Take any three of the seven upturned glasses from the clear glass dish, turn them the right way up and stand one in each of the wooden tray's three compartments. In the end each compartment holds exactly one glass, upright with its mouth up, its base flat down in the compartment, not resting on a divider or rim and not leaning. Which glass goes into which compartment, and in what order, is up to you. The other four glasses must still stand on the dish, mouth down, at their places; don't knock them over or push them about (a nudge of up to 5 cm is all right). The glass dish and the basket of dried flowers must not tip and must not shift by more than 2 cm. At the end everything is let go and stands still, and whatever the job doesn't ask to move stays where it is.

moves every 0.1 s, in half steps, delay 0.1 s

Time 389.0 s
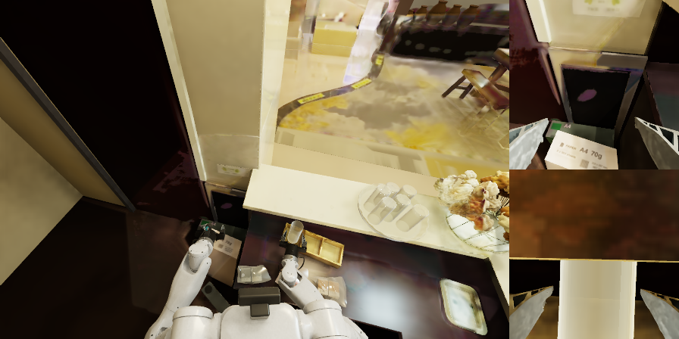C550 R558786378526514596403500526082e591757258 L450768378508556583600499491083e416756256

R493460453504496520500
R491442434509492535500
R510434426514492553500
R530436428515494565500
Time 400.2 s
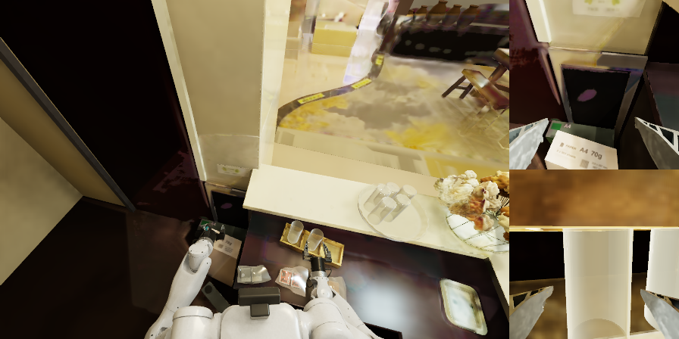C550 R582779362506502600400493506082e610734241 L450768378508556583600499491083e416756256

R512422436498502557500
R528420453504504576500
R541426469509508587500e482444427
R560422483518514599500e444494395
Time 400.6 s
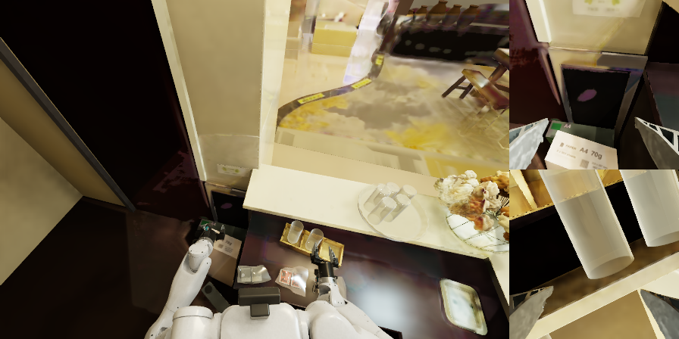C550 R586764352507504600414450508082e616716235 L450768378508556583600499491083e416756256

R583414491527522608500e426522393
R593412499535524611500e423542416
R594412506540522609500e423558437
R592416511546520602500e430572465
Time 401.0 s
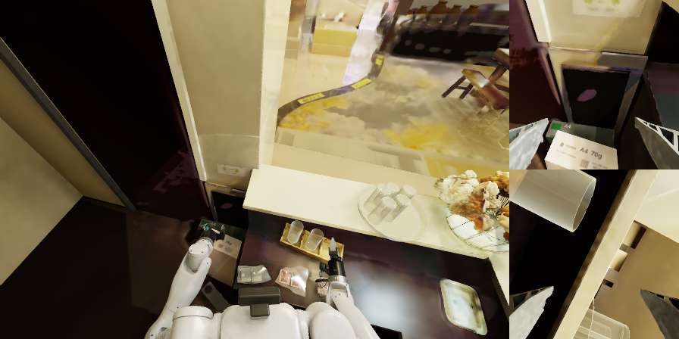C550 R599751352517498598470405503082e605719220 L450768378508556583600499491083e416756256

R587426515546518591500
R584436518545514585500
R580434520549512584500
R579436523552510582500
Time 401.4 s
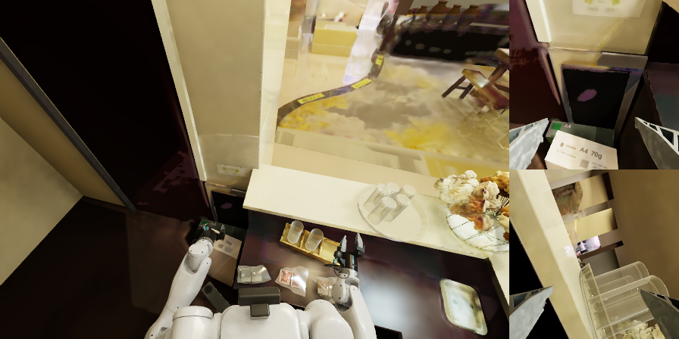C550 R616737355533485593536411473082e594734218 L450768378508556583600499491083e416756256

R577436523555510579500
R577438523556508574500
R574440525558504569500
R561450522551504554500
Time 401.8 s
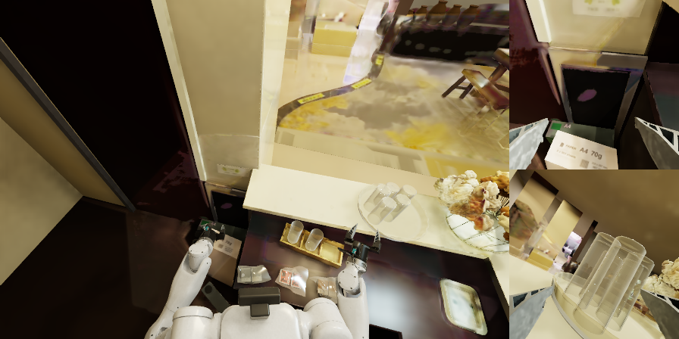C550 R632726360550476583573461445082e586750229 L450768378508556583600499491083e416756256

R548458516541504541500
R533472510527502528500
R522480506518500516500
R511492504509500507500
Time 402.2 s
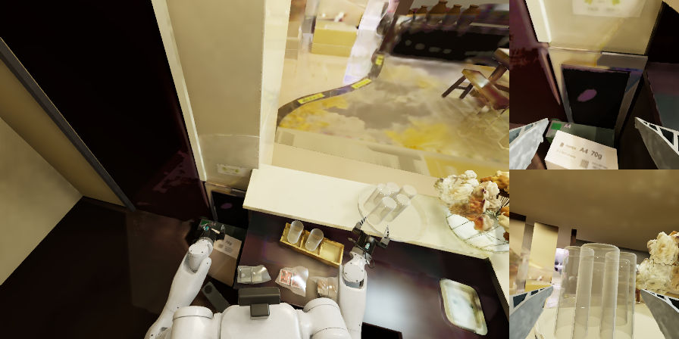C550 R640719363558470576579496438082e582758240 L450768378508556583600499491083e416756256

R505498502
hold
hold
hold
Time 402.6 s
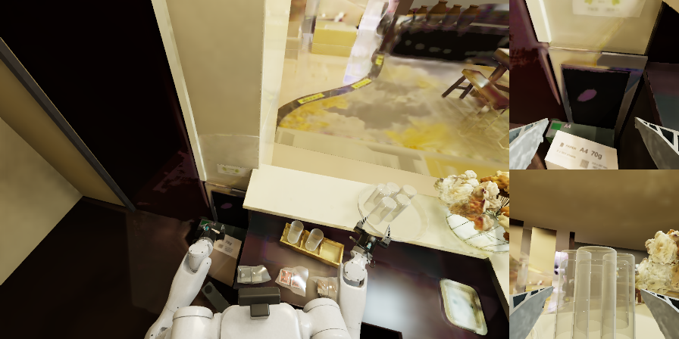C550 R641719363559469575579499438082e582759243 L450768378508556583600499491083e416756256

R508504509
R516508522
R532508545
R546504563
R546498561
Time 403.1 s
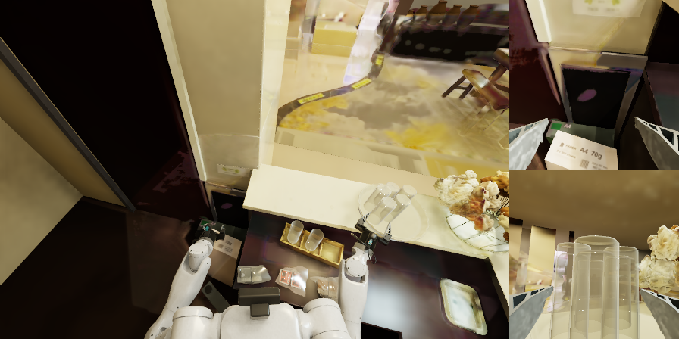C550 R646721369559469575578500438082e585759248 L450768378508556583600499491083e416756256

R540494553
R527494537
R519494524
R507496512500500500460
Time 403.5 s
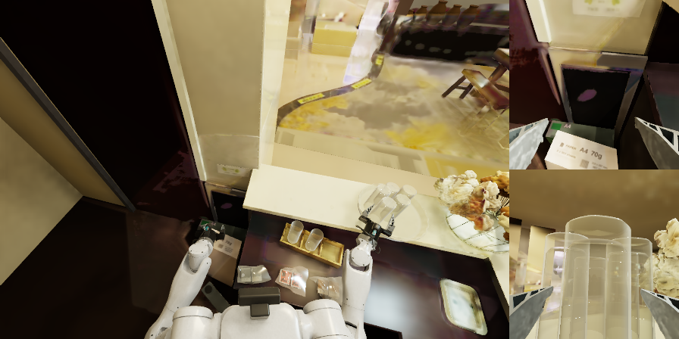C550 R653721378559469575578500438082e589758258 L450768378508556583600499491083e416756256

R502496504500500500460
R499498503500500500460
R501498502500500500460
R500498500500500500460
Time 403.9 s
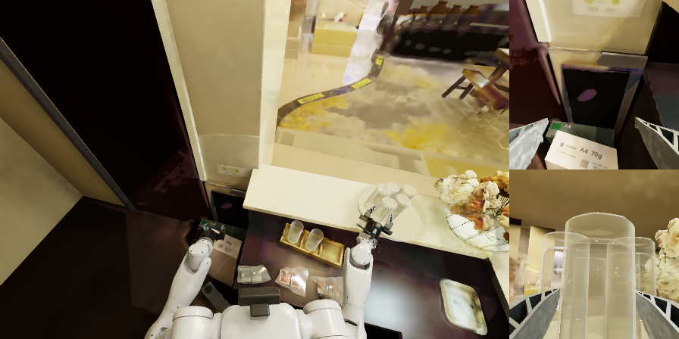C550 R654721379559469574578500438062e590758259 L450768378508556583600499491083e416756256

R500498500500500500460
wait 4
R498486496497500499490
R498472494497500497490
R496452485489504485490
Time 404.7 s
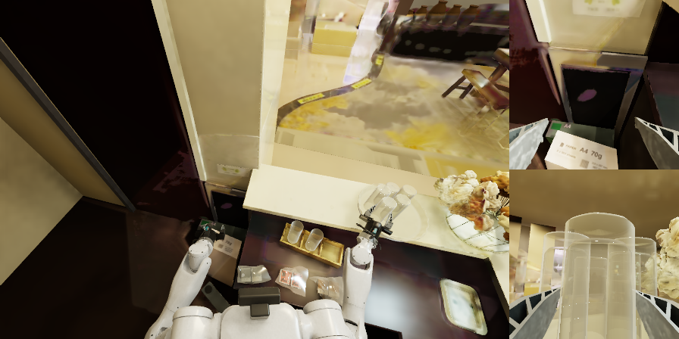C550 R654720379559471575578499438062e591757258 L450768378508556583600499491083e416756256

R493440479480506478490
R487436469466506462490
R481438460455506450490
R468468451444504441490
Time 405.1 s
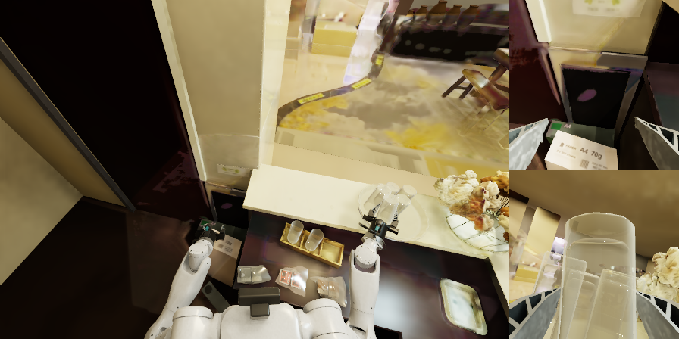C550 R652709373557476579571465439062e598749249 L450768378508556583600499491083e416756256

R454492444439502433490
R444532439434498428490
R436554438433496424490
R438578442432492422490
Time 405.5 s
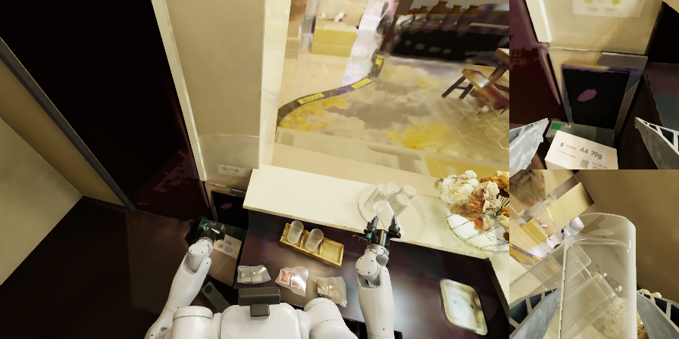C550 R643710363548485586543418462062e603735231 L450768378508556583600499491083e416756256

R439588443434490422490
R439600450438488420490
R438606457439484418490e519370472
R439614469440482417490e538376512
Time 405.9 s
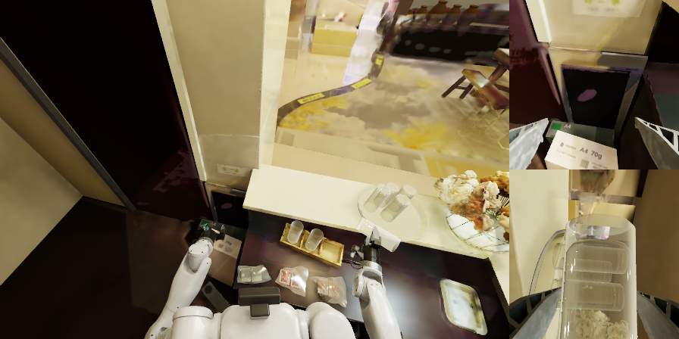C550 R630727353538500593487401505062e605713217 L450768378508556583600499491083e416756256

R434620483442478416490
R432628499444476415490
R433632507447474416490
R437626516452472423490
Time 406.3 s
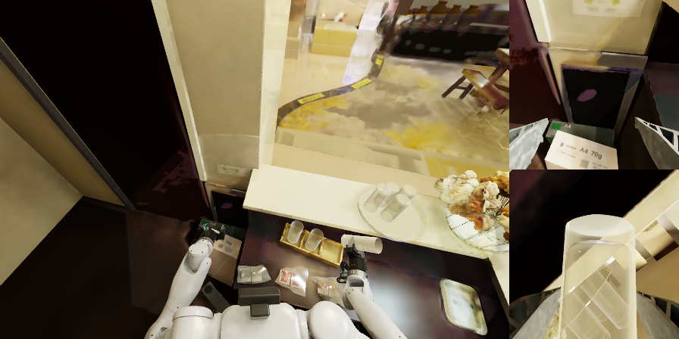C550 R619750350531516594429438534062e615694228 L450768378508556583600499491083e416756256

R441618521458472431490
R452592520468476446490
R460576517474480459490
R475550513484488472490
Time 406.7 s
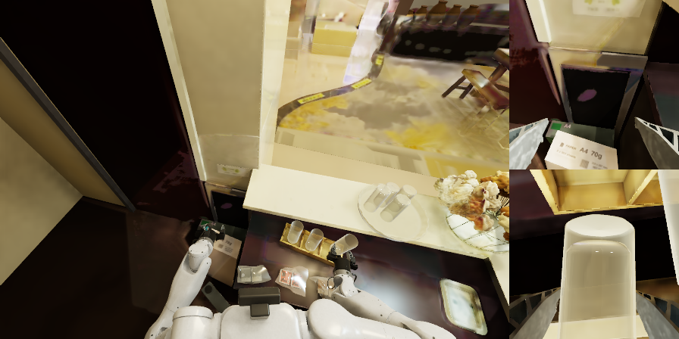C550 R609771353526529592406488530062e624693251 L450768378508556583600499491083e416756256

R484530509490492482490
R493514505496496491490
R499504503
hold
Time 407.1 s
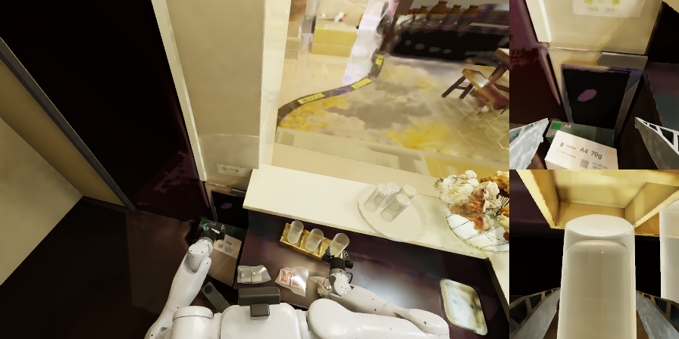C550 R606776354525532591403500526062e625696258 L450768378508556583600499491083e416756256

hold
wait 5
R504508509
R508516518
R505532517
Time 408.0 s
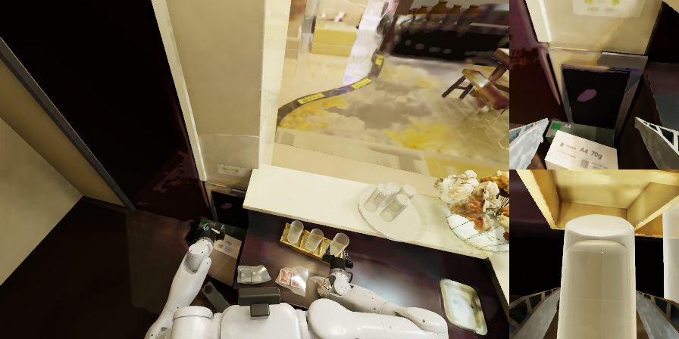C550 R607777355525532591404500527062e625697260 L450768378508556583600499491083e416756256

R498544512
R495554504
R494556501
R496542500
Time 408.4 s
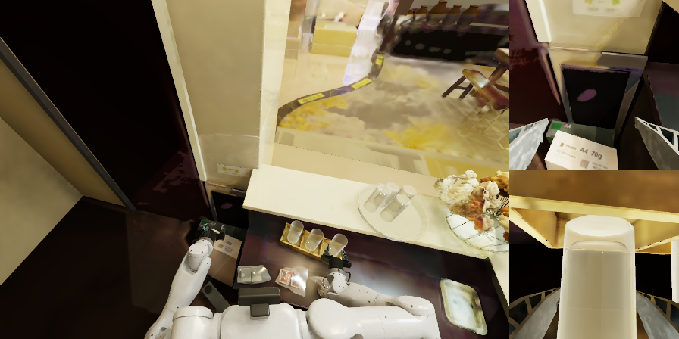C550 R608787357526531592404500527062e624701270 L450768378508556583600499491083e416756256

R496530500
R498518501
R498514501
R498508501500498500522
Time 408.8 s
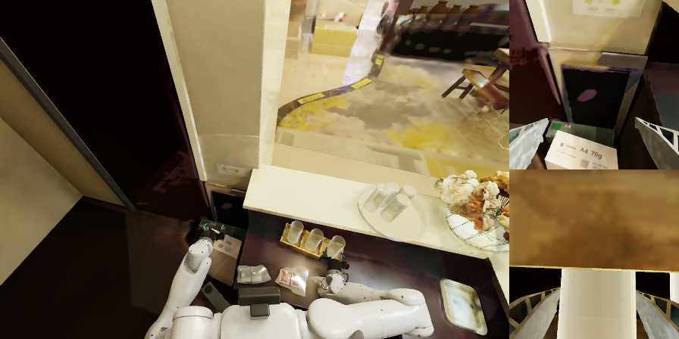C550 R608791358525531592404500526062e624703275 L450768378508556583600499491083e416756256

R499508498498498501522
R500508496498500501518
R500504496
R500504496
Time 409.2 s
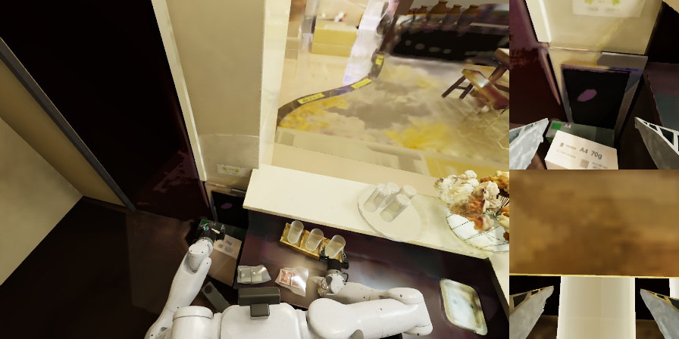C550 R608791358525531592403500526082e624703275 L450768378508556583600499491083e416756256

R499504498
R499504498
hold
hold
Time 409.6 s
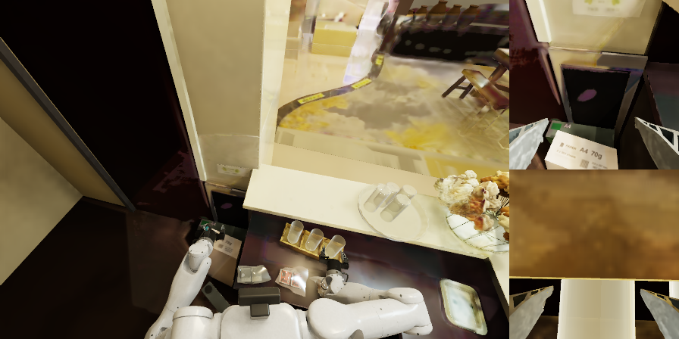C550 R608791358524531592403500526082e624703275 L450768378508556583600499491083e416756256

hold
R498490490
R495480478
R490460452
R485444430
R486444421
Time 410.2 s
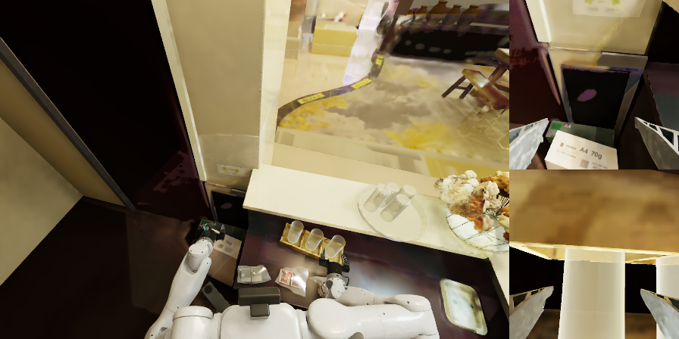C550 R605786351523531592403500524082e624700268 L450768378508556583600499491083e416756256

R488452422
R493470442
R499484461
R499492483
